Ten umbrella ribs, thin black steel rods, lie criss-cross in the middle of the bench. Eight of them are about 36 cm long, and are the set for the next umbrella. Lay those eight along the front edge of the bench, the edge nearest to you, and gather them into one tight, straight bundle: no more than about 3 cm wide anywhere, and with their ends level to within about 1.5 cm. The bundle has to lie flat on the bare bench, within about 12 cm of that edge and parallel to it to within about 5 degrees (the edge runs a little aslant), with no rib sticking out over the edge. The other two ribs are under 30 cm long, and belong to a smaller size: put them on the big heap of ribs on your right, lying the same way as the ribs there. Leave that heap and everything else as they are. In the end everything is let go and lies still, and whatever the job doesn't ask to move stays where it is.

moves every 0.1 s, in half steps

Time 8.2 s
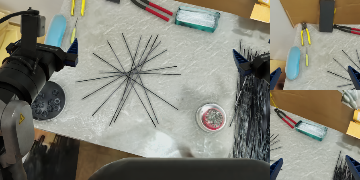C575 R575656325477560576596501528101e586641214 L447650328514555583598501482101e431649220

R469506494502484492500
R438512491501468483500
R412520485501448474500
R400522482505434467500e553466518
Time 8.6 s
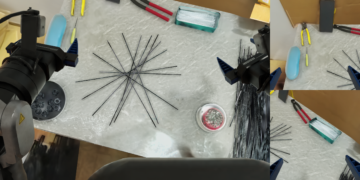C575 R562658323465563569583487554101e589640216 L447650328514555583598501482101e431649220

R406520484504430464500e563458536
R413522483503430461500
R419516489504430462500
R420514487505428465500
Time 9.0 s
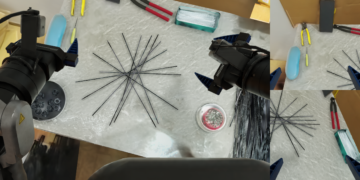C575 R544663319452573550540467586101e597632226 L447650328514555583598501482101e431649220

R425514489505430465500e528446591
R425514489504430462500e519438600
R429514491505428461500
R426514492504428462500
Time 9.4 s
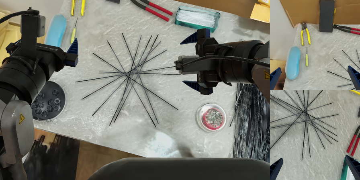C575 R529667316454584527483462591101e598622245 L447650328514555583598501482101e431649220

R424514493505430465500
R418516490505428465500e447448603
R417520490506428463500e434442602
R422522492507430461500
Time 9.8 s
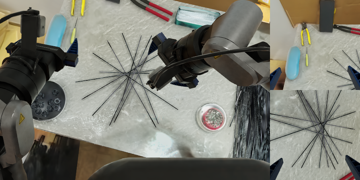C575 R514671314468594509432470567101e585614265 L447650328514555583598501482101e431649220

R410530489506430463500
R404536488506430463500
R419534489505446471500e391460553
R437528493503462479500e415458535
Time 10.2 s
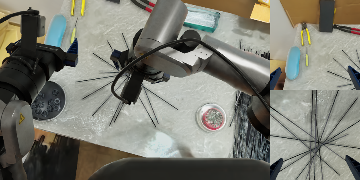C575 R497679311487599502406487530101e564609276 L447650328514555583598501482101e431649220

R474516503503482488500
R489504499502494496500
hold
hold
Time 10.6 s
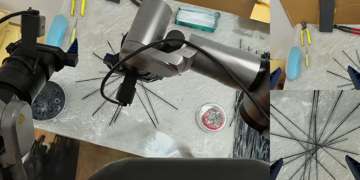C575 R495680311490599503404489525101e560607278 L447650328514555583598501482101e431649220

hold
hold
R496520500500500500460
R491542500500500500460
R485572495498500499460
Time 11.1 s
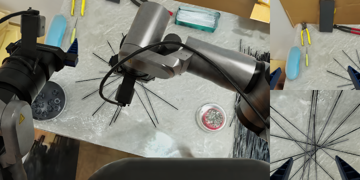C575 R493685312490599504404489525063e558608277 L447650328514555583598501482101e431649220

R481590493498500499460e468518494
R485578491498500499460e473510496
R493552497499500497472
R494524499500500500488
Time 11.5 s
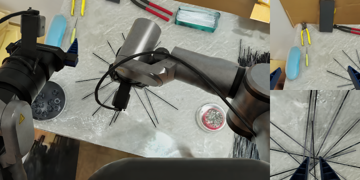C575 R491698311490599503404490525016e553611276 L447650328514555583598501482101e431649220

R495508496
R499504497
hold
hold
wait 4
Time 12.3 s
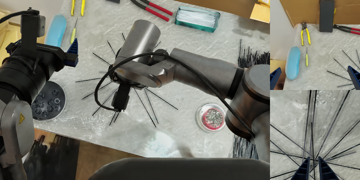C575 R491699311490599503404490525013e552612276 L447650328514555583598501482101e431649220

R499530497
R497562496
R499562493
R498544495
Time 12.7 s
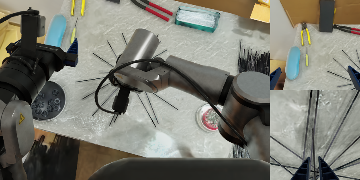C575 R490708311490599503404489525013e549616274 L447650328514555583598501482101e431649220

R498522499500500500487
R501508498498500499487
hold
hold
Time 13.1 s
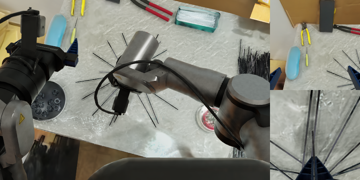C575 R490710310490599503404490525002e548616273 L447650328514555583598501482101e431649220

R503478499
R505458498
R518446500
R530448497
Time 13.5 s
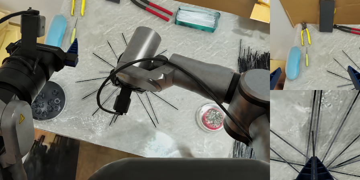C575 R492703309490600502404490525002e552614275 L447650328514555583598501482101e431649220

R522468499
R505488503e514484509
R497496501e504488506
R503496504
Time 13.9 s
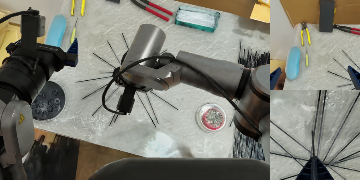C575 R494700309490599502404490525002e556611276 L447650328514555583598501482101e431649220

R503498504
hold
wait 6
R528498491
R558498481
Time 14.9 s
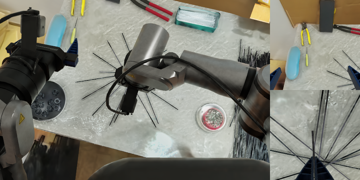C575 R495700309490599503404489525002e558611276 L447650328514555583598501482101e431649220

R602502471501500498499
R624504461502498496499
R638504456501498494499
R635502453500498496499
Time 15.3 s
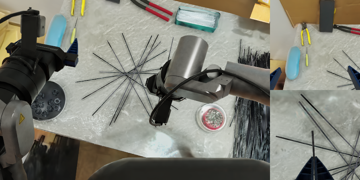C575 R518699302492600504403491524002e580608271 L447650328514555583598501482101e431649220

R636502456503498495499
R638504456503500495499
R635502453501498494499
R637502454501498494499
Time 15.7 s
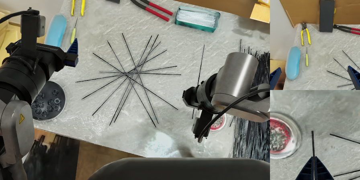C575 R549699294495600506402494521002e603600258 L447650328514555583598501482101e431649220

R636502456501500494499
R638502455501500494499
R637500454501500494499
R639500453501500494499
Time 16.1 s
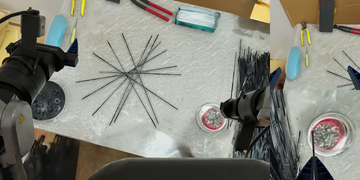C575 R572699287498600508402497520002e614590245 L447650328514555583598501482101e431649220

R638506452e537452427
R638510452498502495499e526458435
R614532459
R590550467
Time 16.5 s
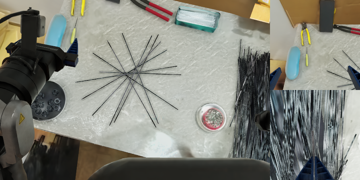C575 R600702279501600508402499519002e620582234 L447650328514555583598501482101e431649220

R547548476
R518536486
R497520496500498500514
R500510496500498500511
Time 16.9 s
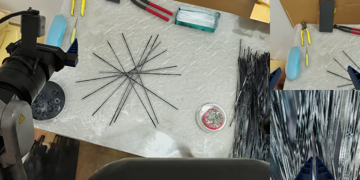C575 R604708277502600508402500519009e620585233 L447650328514555583598501482101e431649220

R497504496500500500507
R498504495
R498502495
R498502495
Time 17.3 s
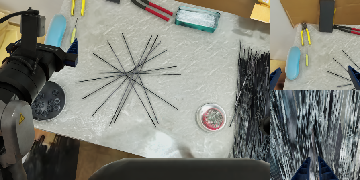C575 R604708277502600508402500520012e620585233 L447650328514555583598501482101e431649220

hold
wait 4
R496472503
R492442503
R450438527502502501500
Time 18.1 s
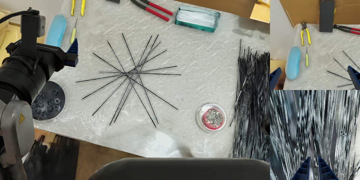C575 R602702276502600507402501520012e620582233 L447650328514555583598501482101e431649220

R403450543501504503500
R368472555501504507500
R365488556502504505500
R364496553502504505500
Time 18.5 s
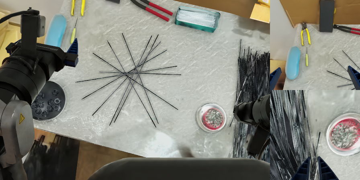C575 R578698285500600506403499526012e616589242 L447650328514555583598501482101e431649220

R363498553501504507500
R364498553501506507500e443576564
R365498556501506507500e433574563
R363500551501508507500
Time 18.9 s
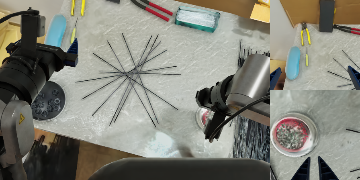C575 R552698294496600505405495531012e604603255 L447650328514555583598501482101e431649220

R366502550500508504500
R365502552499506506500
R367502552499506506500
R368502551500506504500
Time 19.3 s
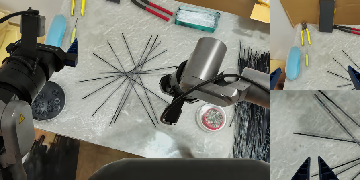C575 R525700303493600504407492536012e584612267 L447650328514555583598501482101e431649220

R366502550500506504500
R370504547500506504500
R372504546500506504500e371494534
R399500536e395486526
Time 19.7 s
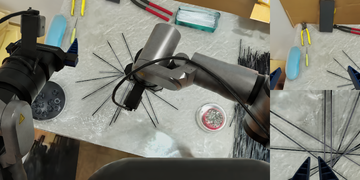C575 R500701312490599504409490540012e561614274 L447650328514555583598501482101e431649220

R430498531
R467500518
R487498505
R500498504
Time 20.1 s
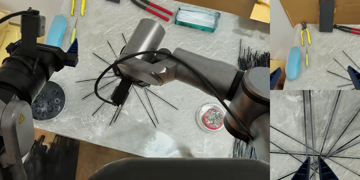C575 R493701314490599504409490540012e552613275 L447650328514555583598501482101e431649220

R500498504
R501496503
R499496502
hold
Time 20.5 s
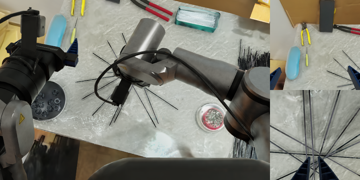C575 R493701314490599504409489540012e552613275 L447650328514555583598501482101e431649220

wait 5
R499530502500502500500
R499562502
R498564495
R499548493
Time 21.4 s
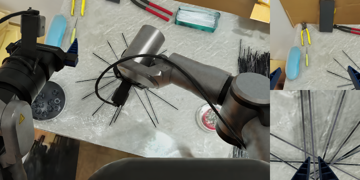C575 R493710315490599505409489541012e548616273 L447650328514555583598501482101e431649220

R497524496498500499488
R500512496498500499488
R497504496
R497502496
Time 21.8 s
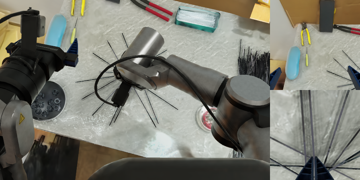C575 R493712315491599504409490541002e547617273 L447650328514555583598501482101e431649220

R498478495
R499456493
R505444485
R506442472
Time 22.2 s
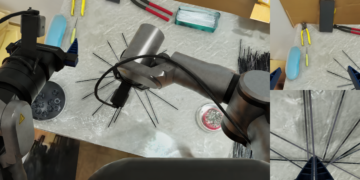C575 R494704312491599504410490542002e552615274 L447650328514555583598501482101e431649220

R505466480
R502488496e510488507
Re502490505
hold
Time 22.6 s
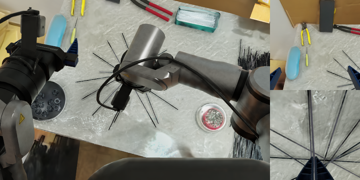C575 R494701310491599504409490541002e556613275 L447650328514555583598501482101e431649220

hold
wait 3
R506500472499520502499
R511502443497538501499
R517508417493556501499
